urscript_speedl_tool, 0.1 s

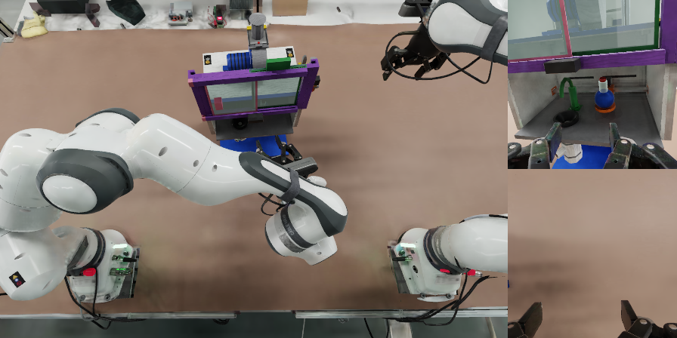R 410 603 496, 0 100 0, 100 0 2, 84. L 38 694 343, -33 18 93, 95 8 32, 54. Camera 935, -1 94 35, 100 1 0

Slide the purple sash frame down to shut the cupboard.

speedl(in_tool([0.000, 0.000, 0.000, 0.00, 0.00, 0.00]), a=5) # right
rq_move(7) # right
speedl(in_tool([0.031, -0.025, -0.001, -0.01, 0.15, 0.66]), a=5) # left
rq_move(112) # left
